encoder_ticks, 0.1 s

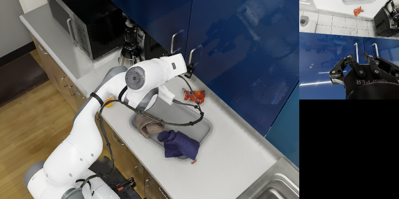R joints 7 -36 1 -122 5 142 -7, 518 87 685, 82 16 -56, -19 98 0, 45. Camera -109 -461 1658, 35 43 -83, 77 -63 0
2130,1633,2062,662,2100,3660,1964,45

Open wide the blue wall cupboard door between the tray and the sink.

2130,1671,2065,662,2101,3698,1964,36
